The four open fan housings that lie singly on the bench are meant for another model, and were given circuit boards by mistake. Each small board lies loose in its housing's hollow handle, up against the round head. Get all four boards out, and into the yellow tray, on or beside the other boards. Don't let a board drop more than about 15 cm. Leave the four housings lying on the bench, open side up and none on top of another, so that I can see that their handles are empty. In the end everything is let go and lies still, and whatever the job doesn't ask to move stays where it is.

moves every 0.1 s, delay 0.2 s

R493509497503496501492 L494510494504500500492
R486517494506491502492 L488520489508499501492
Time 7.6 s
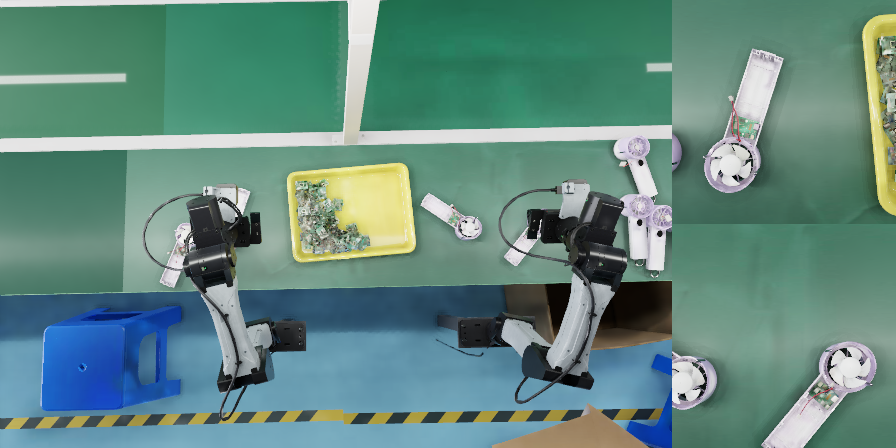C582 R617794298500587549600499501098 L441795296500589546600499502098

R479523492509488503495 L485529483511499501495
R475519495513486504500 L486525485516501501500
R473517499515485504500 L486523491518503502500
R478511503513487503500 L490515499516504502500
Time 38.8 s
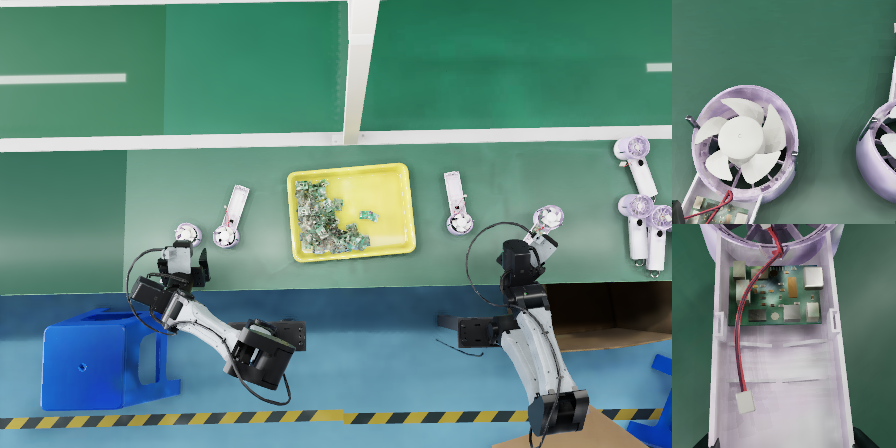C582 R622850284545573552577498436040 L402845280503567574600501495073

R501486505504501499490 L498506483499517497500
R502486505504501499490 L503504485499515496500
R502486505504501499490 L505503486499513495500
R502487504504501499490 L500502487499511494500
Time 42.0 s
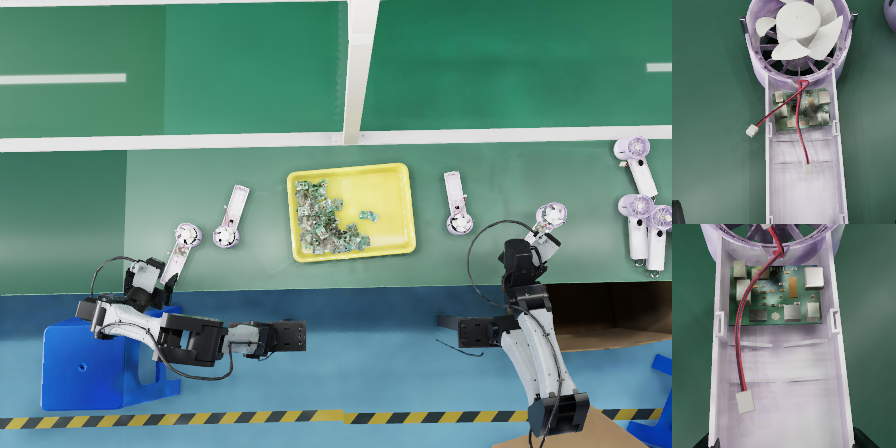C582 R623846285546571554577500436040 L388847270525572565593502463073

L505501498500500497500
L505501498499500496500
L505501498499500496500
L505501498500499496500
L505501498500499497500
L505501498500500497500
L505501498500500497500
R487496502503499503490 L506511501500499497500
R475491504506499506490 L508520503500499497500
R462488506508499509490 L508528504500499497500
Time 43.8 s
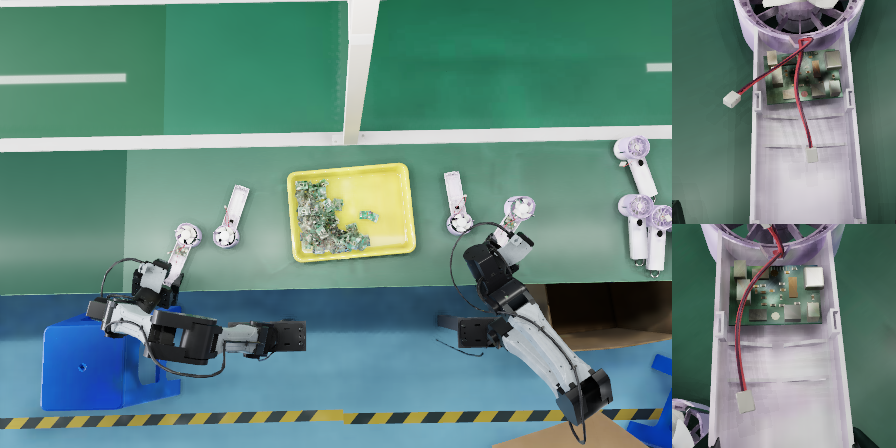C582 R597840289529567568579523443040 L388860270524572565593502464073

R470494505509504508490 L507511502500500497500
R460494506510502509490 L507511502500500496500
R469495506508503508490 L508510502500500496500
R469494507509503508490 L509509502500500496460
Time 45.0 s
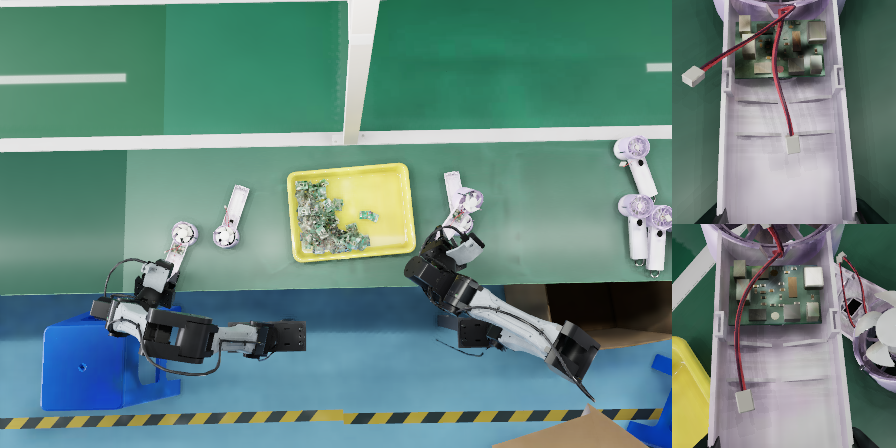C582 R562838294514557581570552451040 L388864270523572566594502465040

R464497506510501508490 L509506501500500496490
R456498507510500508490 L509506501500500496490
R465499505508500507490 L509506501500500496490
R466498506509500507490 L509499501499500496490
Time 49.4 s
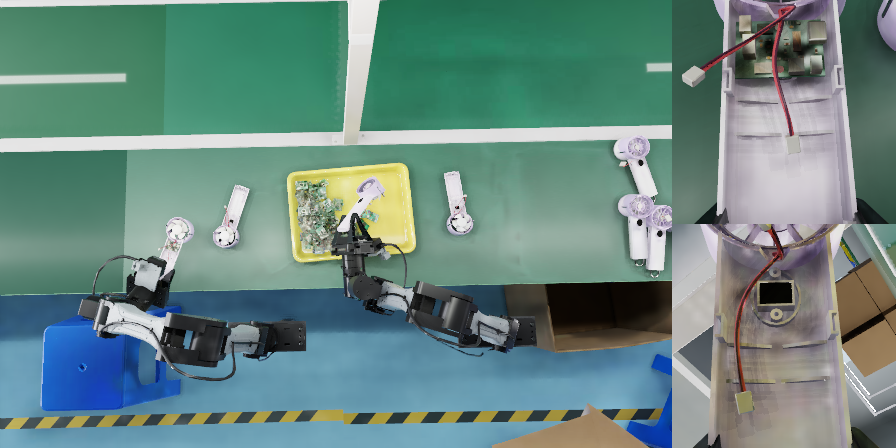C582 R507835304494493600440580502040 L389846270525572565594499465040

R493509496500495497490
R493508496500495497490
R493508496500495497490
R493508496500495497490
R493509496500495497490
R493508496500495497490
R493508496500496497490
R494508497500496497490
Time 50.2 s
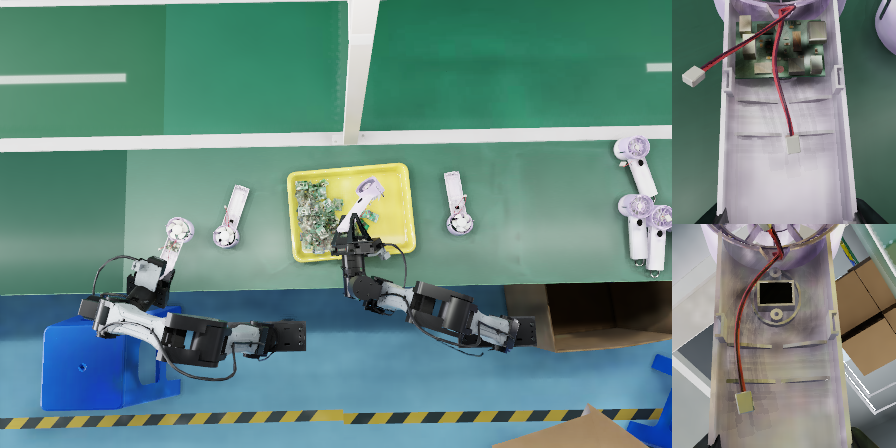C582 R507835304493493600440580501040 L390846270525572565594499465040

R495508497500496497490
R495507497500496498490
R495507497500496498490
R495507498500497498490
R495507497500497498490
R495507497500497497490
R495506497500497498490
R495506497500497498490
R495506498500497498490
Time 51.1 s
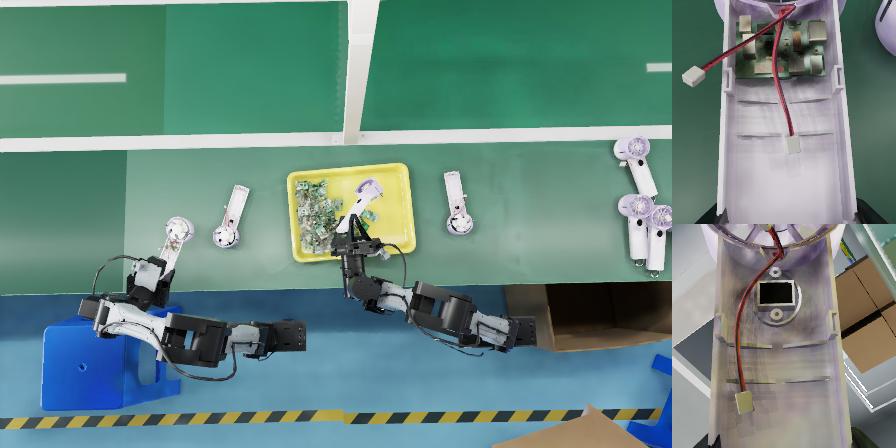C582 R506836303492493599440580501040 L390846270525571566594499465040

R495506498500497498490
R496506498500497498490
R495506498500497498490
R495506498500497498490
R496506498500497498490
R496506498500497498490
R495506498503498475490 L511497507501498497490
R495506497505500452490 L522493513503496493490
R496506498506501441490 L532490519504495491490
R496506498506502440490 L534488522505493491490
R496506498506501441490 L534489522505492490490
R496506498505500454490 L522492517504493493490
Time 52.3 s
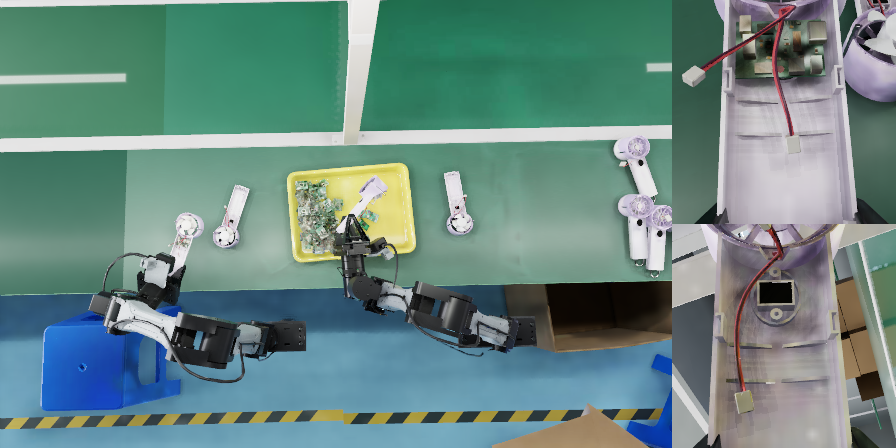C582 R506836303492493599478597505040 L400844274529567568594492468040

R504506496499499466490 L520493517504493493490
R513506495495499475490 L523495518504492492490
R521504494491499478490 L532494520504492491490
R517496496492499486490 L522494517504493493490
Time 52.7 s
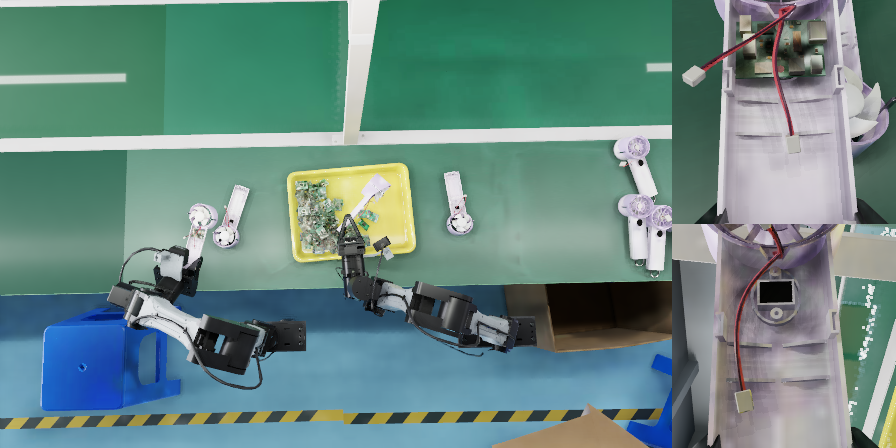C582 R508839303492496600516599505040 L411842279531563572595484473040

R524495496491499489490 L519492517504492494490
R533503495490500487490 L521494518505492492490
R543508493488500484490 L531495520505492491490
R534506496490501488490 L520493517505493494490
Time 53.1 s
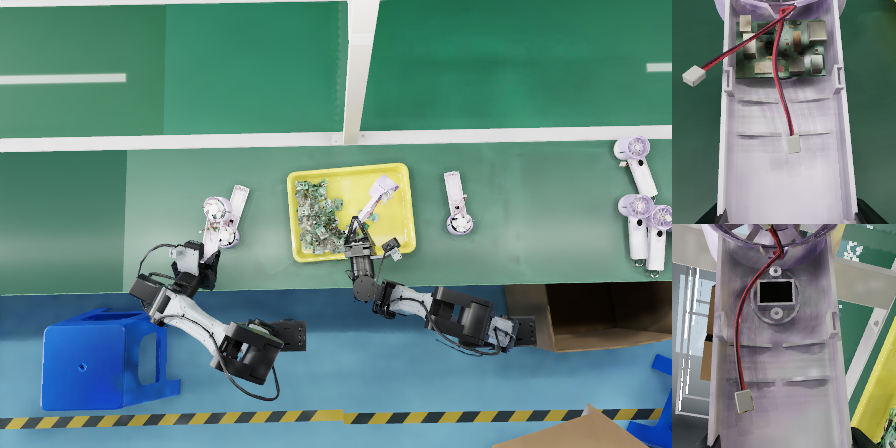C582 R514836301491505599527596498040 L423840282532558575595476478040

R536506497489501489490 L517492518505492494490
R540510496488501487490 L518492520505491493490
R549512495487501485490 L528493521505491491490
R539510496489501488490 L517492518505491494490
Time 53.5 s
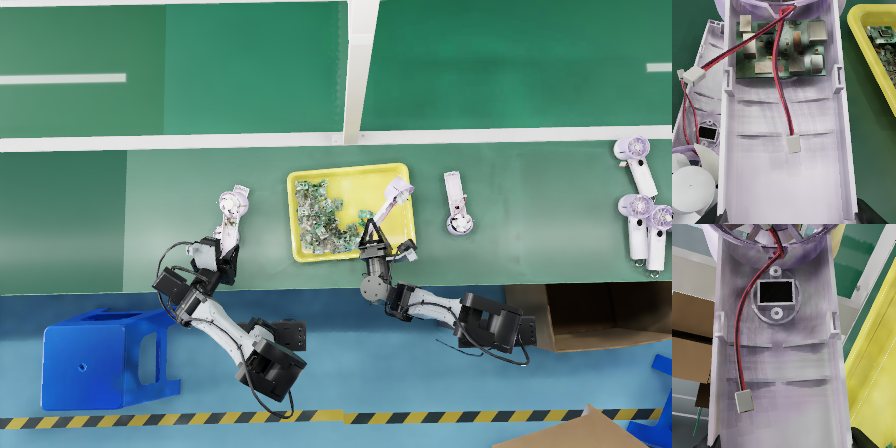C582 R524835299492515599536593489040 L435839285534553577593468481040

R539511495489501487490 L513491520505489495490
R542514494488501486490 L514492522504487495490
R551514493487501484490 L523492523505487494490
R541511494489502487490 L510489522506486497490
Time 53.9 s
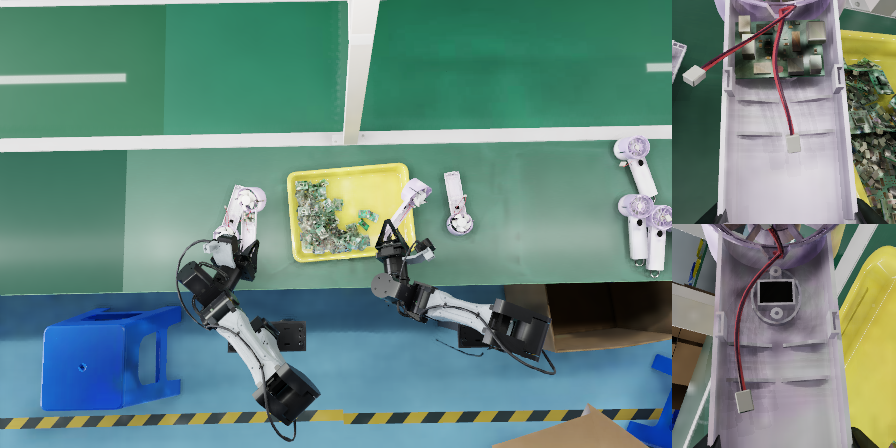C582 R535836298495525597544587480040 L448839288538548579589458482040

R541512493489501487490 L506487524507484496490
R543515492487501485490 L509485527507482495490
R552515491486502484490 L519485527508483494490
R542511492489502487490 L509482525509483496490
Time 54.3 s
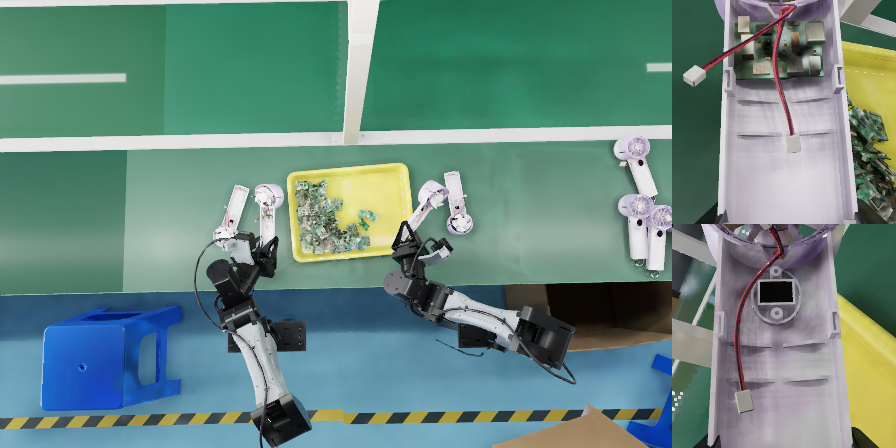C582 R547837297499534594552580471040 L460840290540545580586451485040

R542514491489501486490 L505478528512480496490
R545517490487501485490 L508477530513478494490
R552517490486501484490 L520477529514480493490
R542512491489501486490 L509474528514480493490
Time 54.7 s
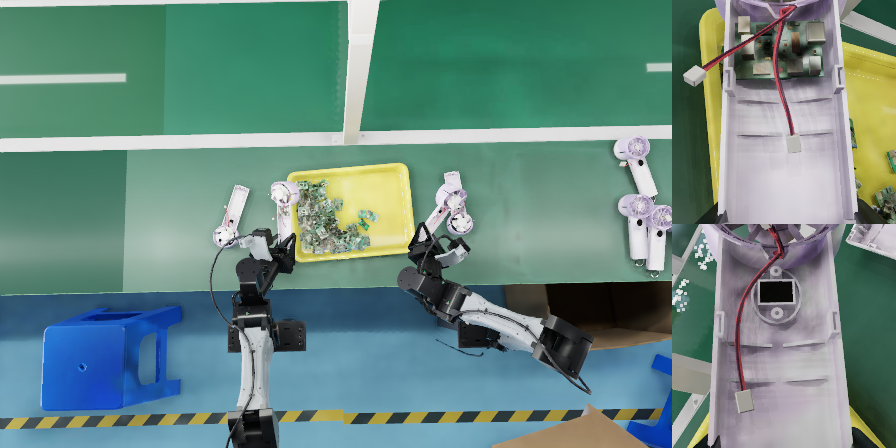C582 R558838296505543590558572462040 L471841292539544581584446489040

R541514490488500485490 L507472530515478492490
R543517489487499484490 L511469531516477490490
R551518488486500483490 L524467530518479488490
R541514489488500486490 L514465528518481488490
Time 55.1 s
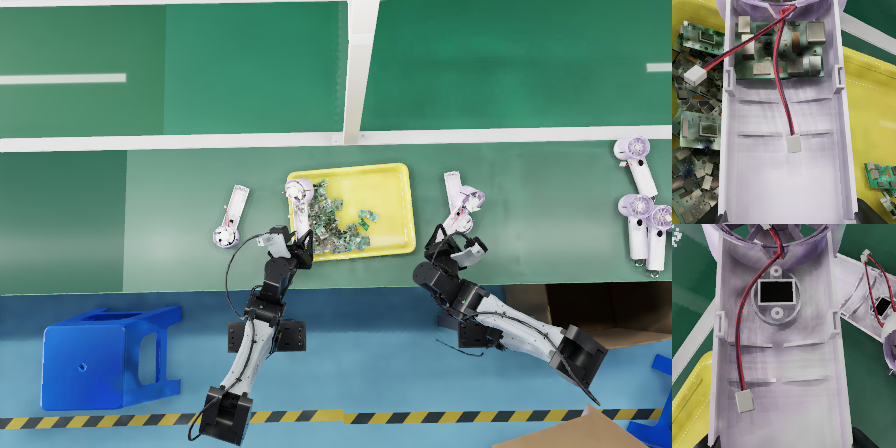C582 R570839294511551586563563455040 L481844295535543583582443494040

R539515489488499485490 L513461530519479486490
R541517488486499484490 L518454532521479484490
R549518487485499483490 L532455531520481482490
R538515488488499486490 L522457528518482483490
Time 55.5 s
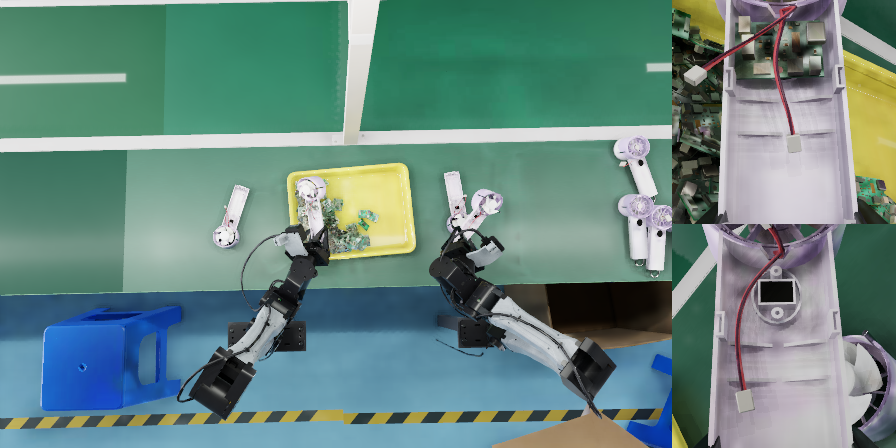C582 R582842293518557580568551448040 L490847297531540586581441499040

R536517488488498486490 L521456528519481482490
R538519488486498486490 L524459526518481481490
R546520488485499485490 L534466525516482481490
R535516489488498488490 L524468521515483483490
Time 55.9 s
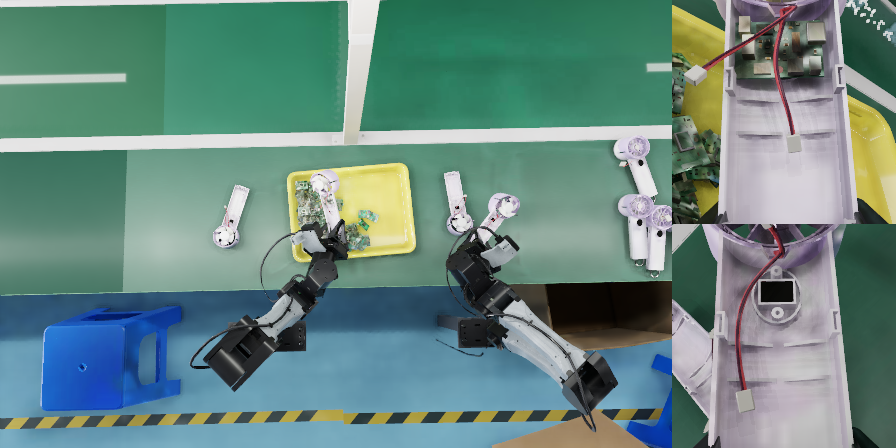C582 R594845291526563573572538442040 L502844301527532591576435501040

R531518488488496488490 L522468520514483482490
R533521489487496487490 L523471520514482482490
R541523489486498486490 L532475520513483481490
R529517492489497489490 L523479516511485484490
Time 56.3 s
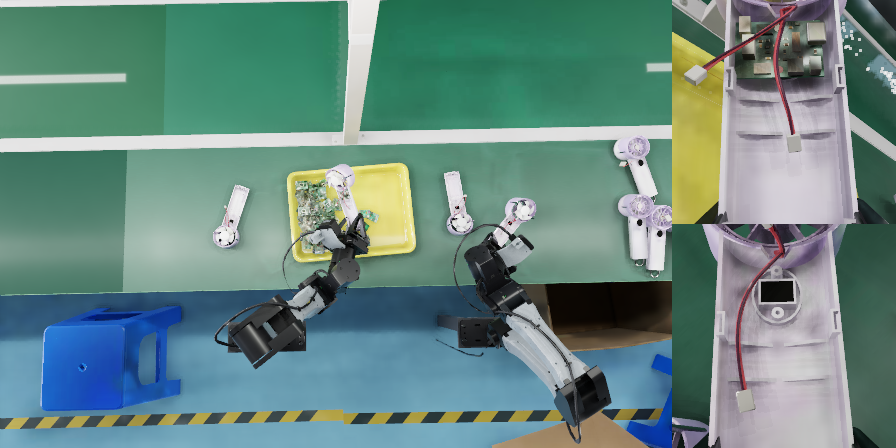C582 R606849289535567566574524437040 L513842305524524594569428501040

R525518494490496490490 L518480514511484483490
R526522496490496490490 L517481513511482481490
R527523495491498490490 L518483512510483482490
R521525497494497493490 L517486510510483481490
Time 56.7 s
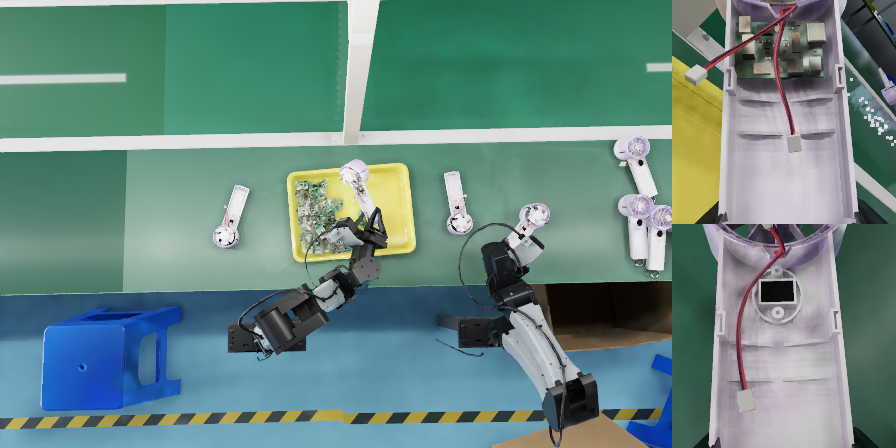C582 R616855286542570557575509434040 L524840308519517597561421502040

R513524501498496496490 L513486510511481479490
R509521502500497498490 L511488510511480477490
R504515505502497499490 L508490507511480477490
R500506506504498500533 L502489505511480476490
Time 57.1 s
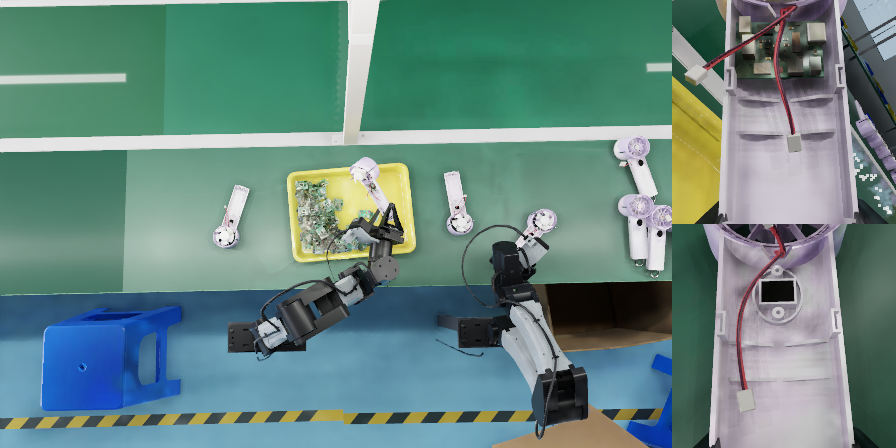C582 R623864283547573551575498434040 L533840311512509599550414501040

R500505503503499500533 L499490504511480475490
R500494500501499500523 L496492502510481475490
R500485498 L494493501509481475490
R498472495 L492495500508485461490
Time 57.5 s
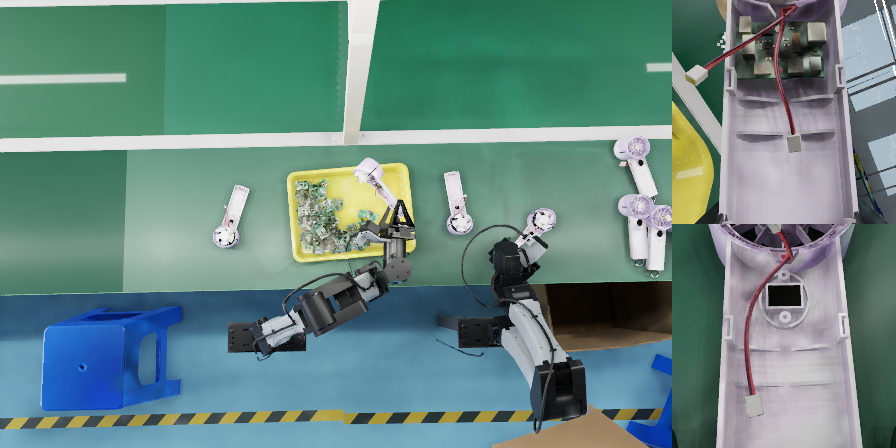C582 R623865286546570554576500435072 L537838312501500600535406499040

R496461494 L491496499508490446490
R497469490 L489499498506493448490
R497476484495501499526 L490502498506495448490
R499483481493502499526 L492503498505496451490
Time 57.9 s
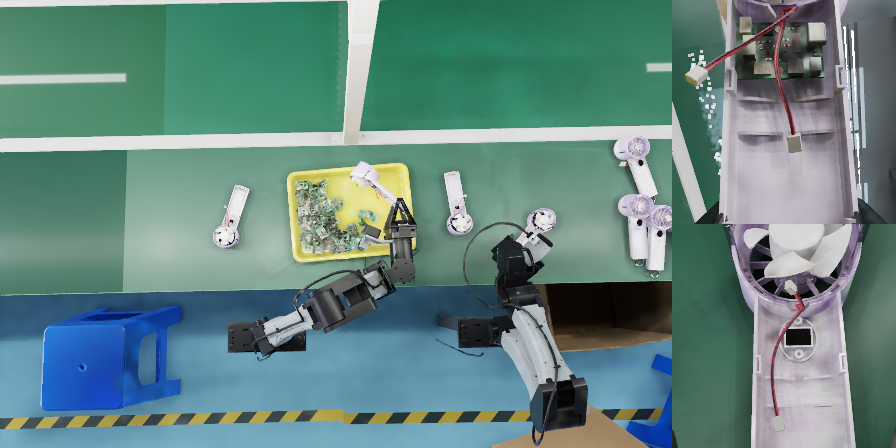C582 R621852287544568558577504437072 L537837313493495600499400495040

R500482483495502498514 L493503498505496454490
R502482486497503498500 L493503498505496459490
R503486487497503498500 L493503498504495467490
R503489489497503498500 L494504498503495476490
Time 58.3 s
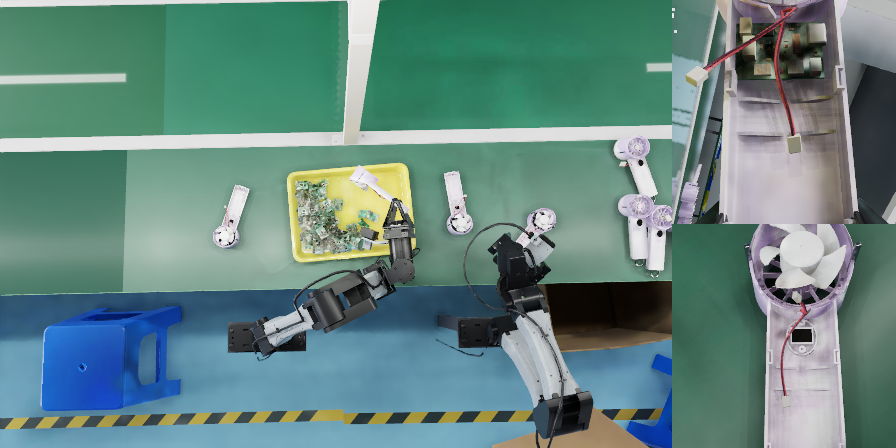C582 R619846284543570556578502437097 L536837313492495600460409492040

R504489492498502498500 L494504498502495484490
R503489493 L494504498502495489490
R503488494 L494504498501494492490
R503487495 L494504498501494493490
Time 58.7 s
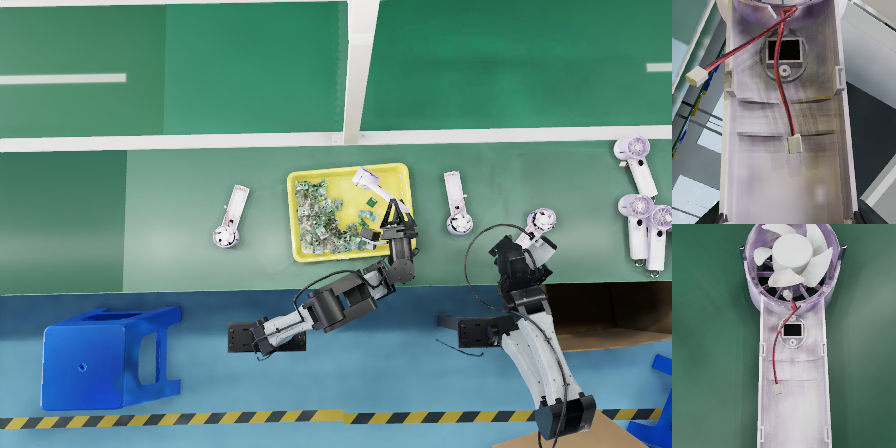C582 R619844283544572554577501437097 L536836313492495600447416491040

R503487496 L494504498501494494490
R504490496 L495504498501494495490
R504494496 L495504498501494495490
R504496496 L495504498501494495490
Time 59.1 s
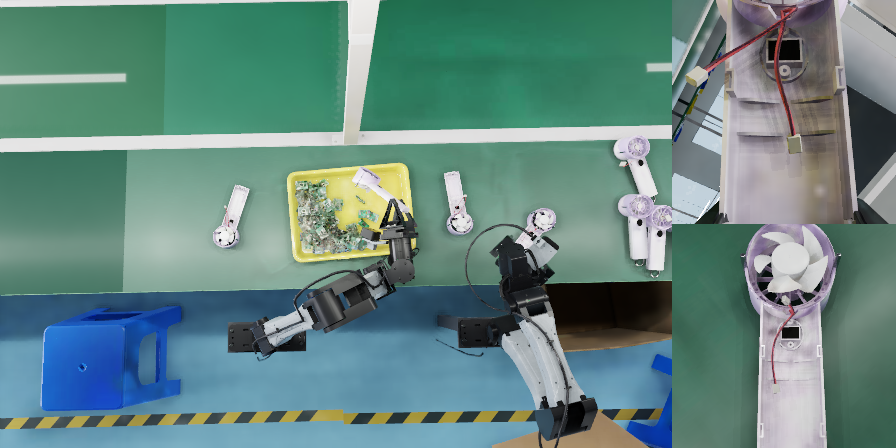C582 R619841282544572554577501437097 L536836313492495600446416491040

R503496497 L495504498501495495490
R503496497 L495504498501495495490
R503495498 L495504498501495495490
R503495498 L495504498501495495490
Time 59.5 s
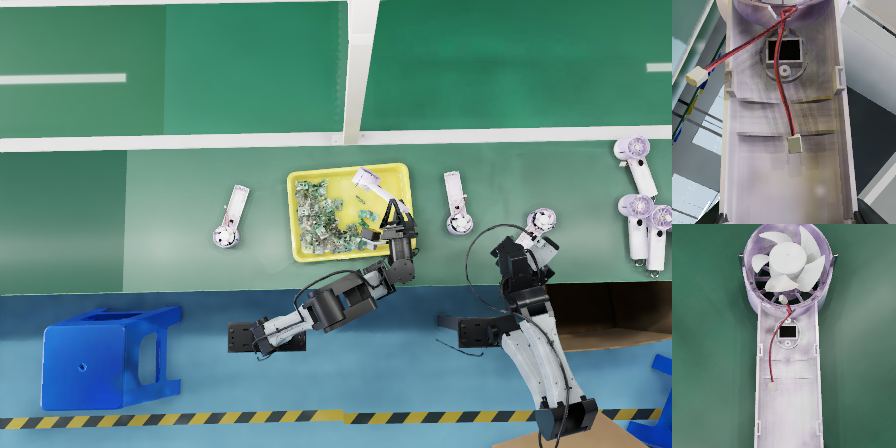C582 R619841282544572554577500437097 L536836313491495600446417491040

R504495498 L495504498501495495490
R503495498 L496504499501495496490
R503495498 L497502499501496497490
R503495498 L497500500501497498490
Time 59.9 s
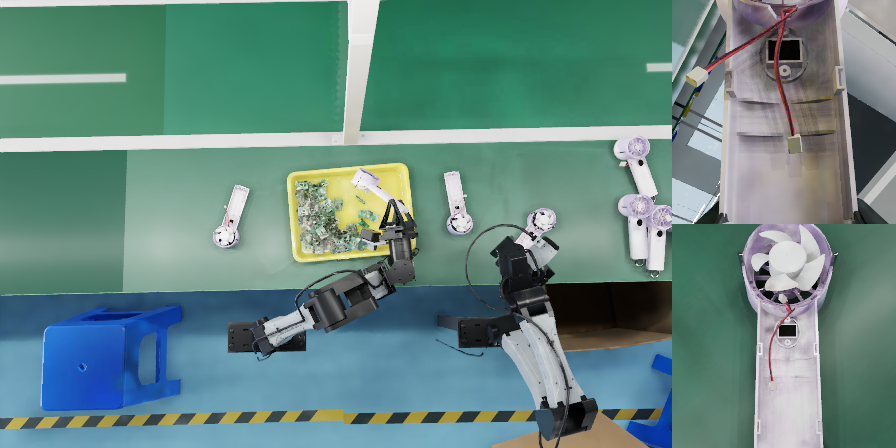C582 R619841282544572554577500437097 L535838312489495599444418489040

R503495498 L498498500
R504495498
R503496499
R502497499
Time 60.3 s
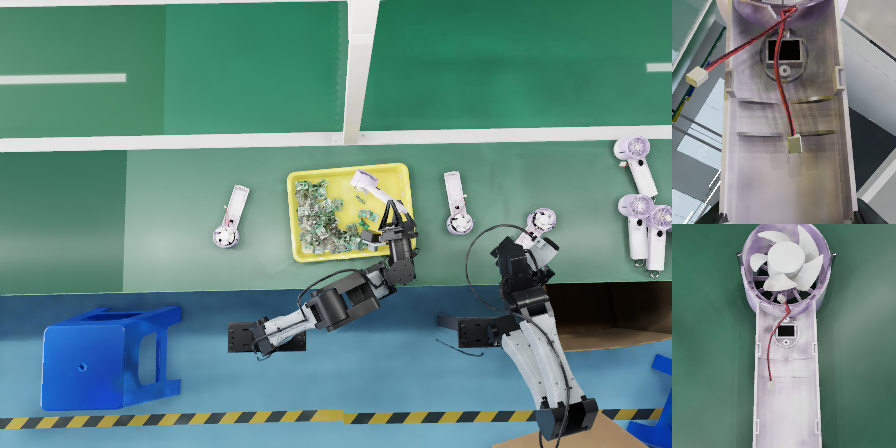C582 R619840282545572554577500436097 L535837312487494599442419488040

R502498499
R502498499
hold
hold
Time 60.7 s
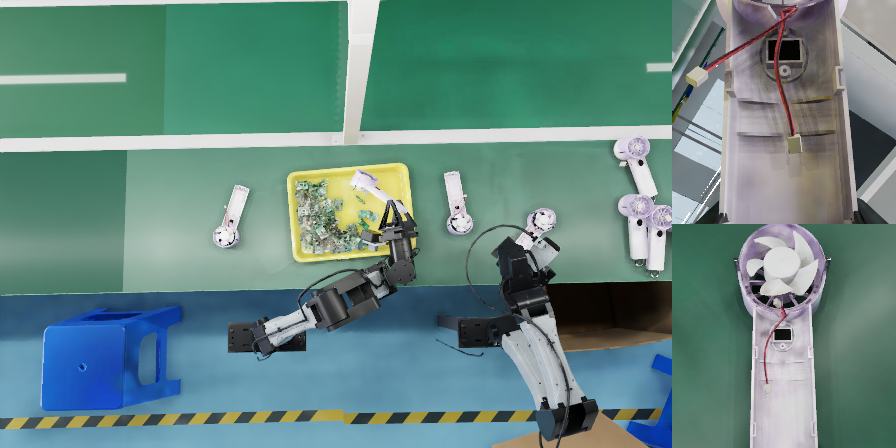C582 R620840282545571554577500436097 L534837312486494599442419487040

hold
hold
hold
hold
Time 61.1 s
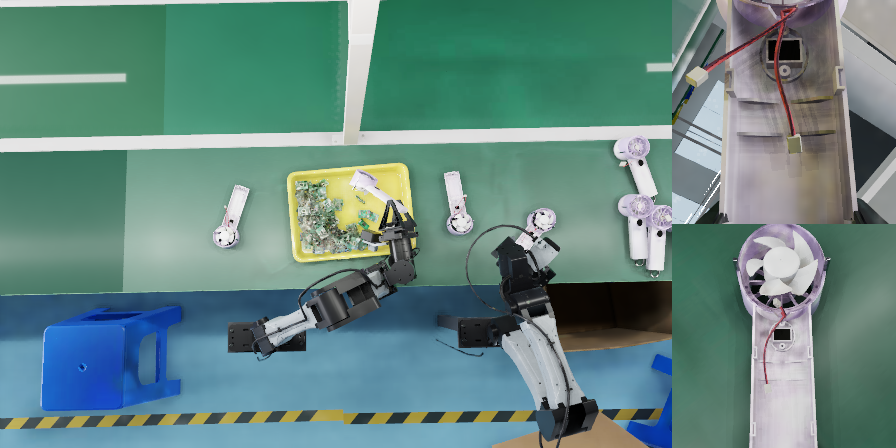C582 R620840281545571554577500436097 L534837312486494599443419487040

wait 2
L500501500497499522490
L500501500494498545490
L500501500491496564490
L500501500490496574490
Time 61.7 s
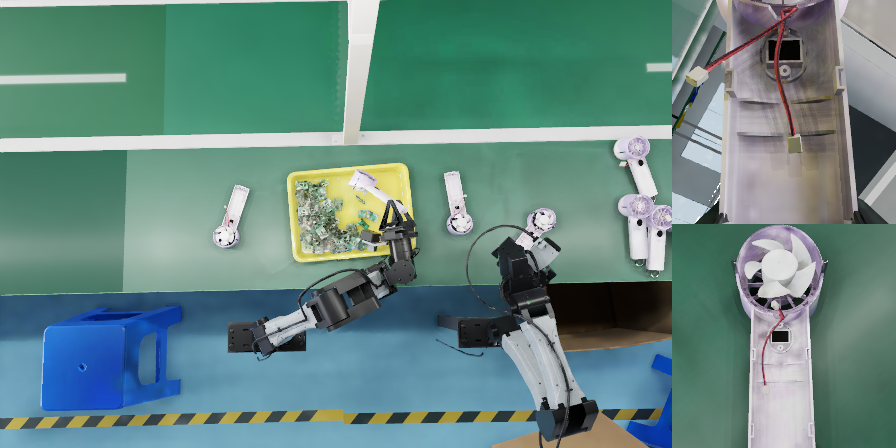C582 R620840281546571554577499436097 L535837312486494599455411488040

L486500502491501563490
L472499505492506549490
L460496504492509535490
L456486507495510523490
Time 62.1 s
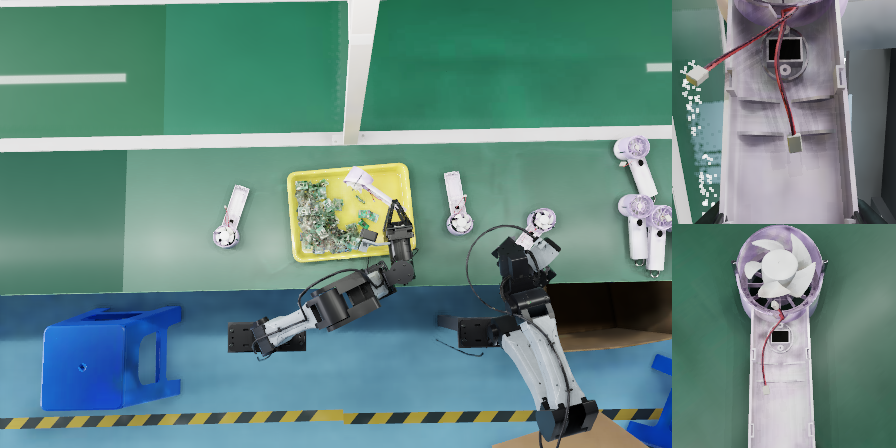C582 R620840281546571554577499436097 L532840311490496599516401498040

L459484506496510516490
L473490503497509511490
L473494500496510511490
L469496498496511511490
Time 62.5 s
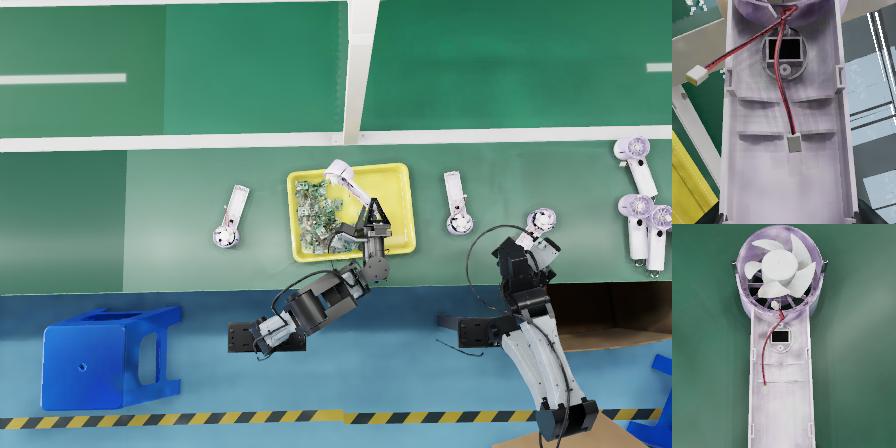C582 R620840281546571554577499436097 L517837313496500600536407502040

L458495496495510513490
L469492498497508509490
L472493496497509509490
L470496493496510511490
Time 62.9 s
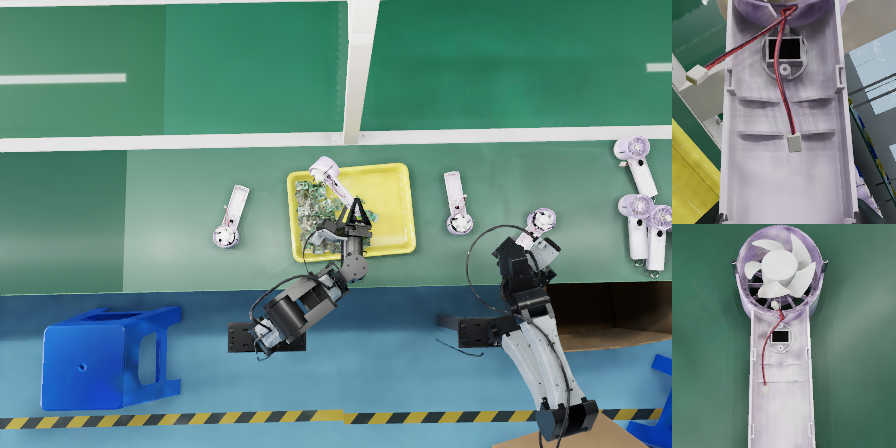C582 R620840281546571554577499436097 L505837313502506600546411504040

L459499491495510513490
L468497493497508509490
L472498492497510510490
L471502489495511512490
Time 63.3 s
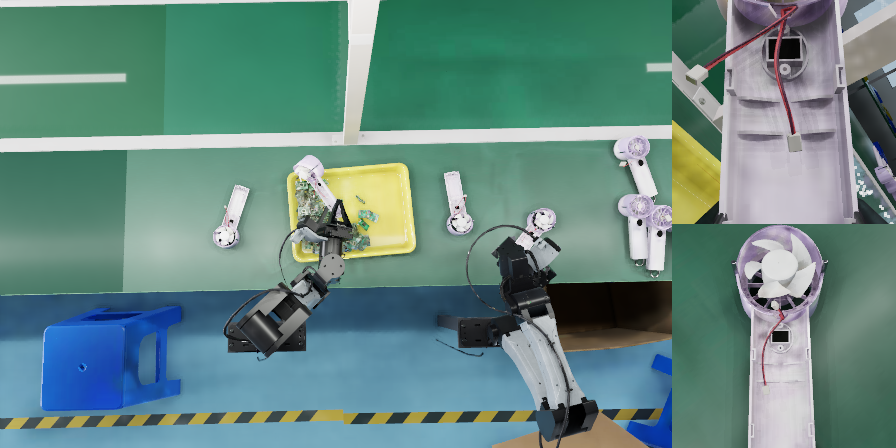C582 R620840281546571554577499436097 L493835311507510599554416504040

L462502486495511513490
L471500489496509510490
L475506487495511511490
L473511485493512513490
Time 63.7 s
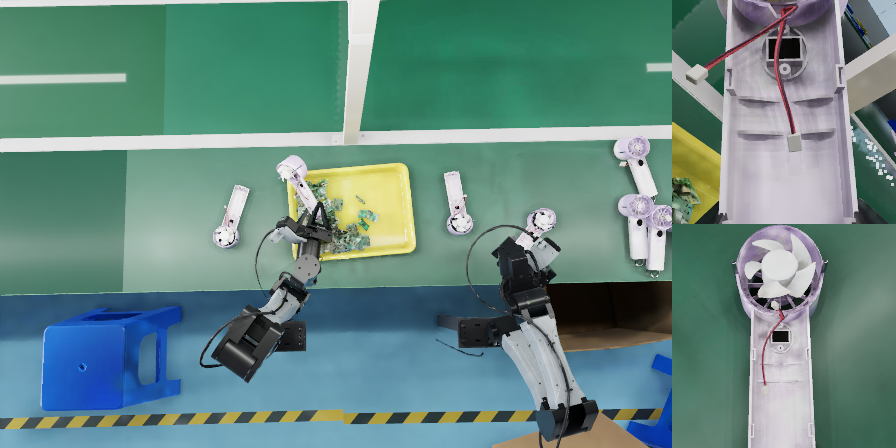C582 R620840281546571554577499436097 L481833309512513598562422503040

L464512482492512514490
L475508484494511511490
L480512483493513512490
L478518481491514513490
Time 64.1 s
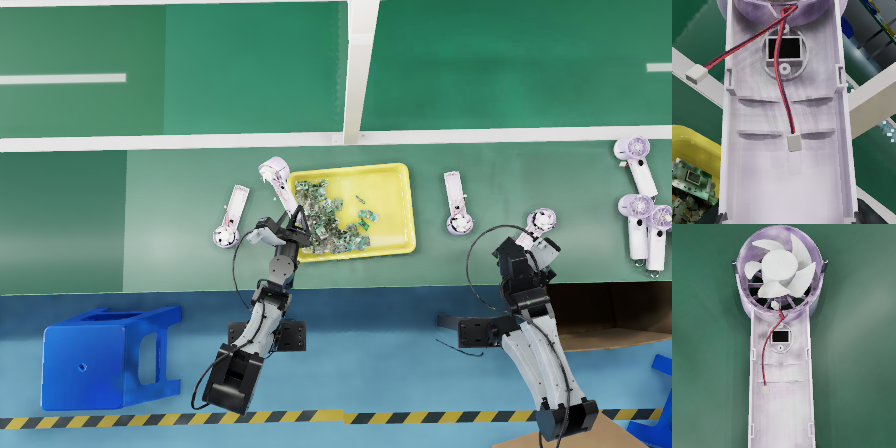C582 R620840281546571554577499436097 L469832307514518597570429503040

L469517479491514513490
L481512481494513510490
L486511481494516510490
L485507481494517511490
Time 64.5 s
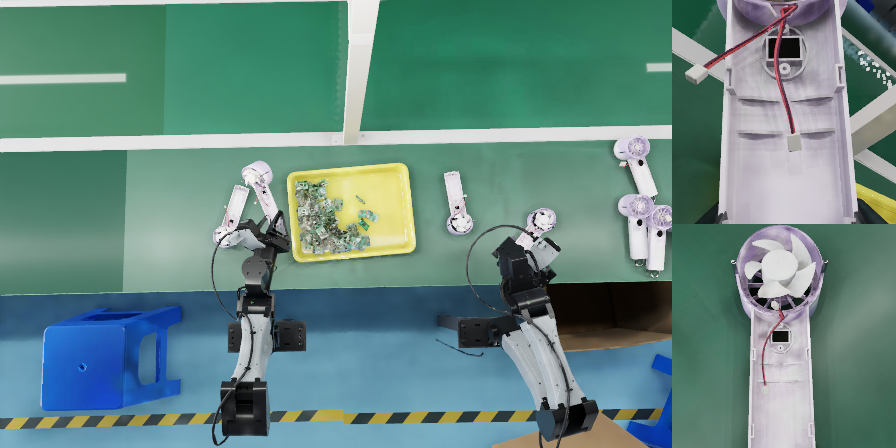C582 R620840281546571554577499436097 L456836303516528595578437505040

L472500482496515512490
L484493486500514510490
L487494485500517510490
L485499483499518510490
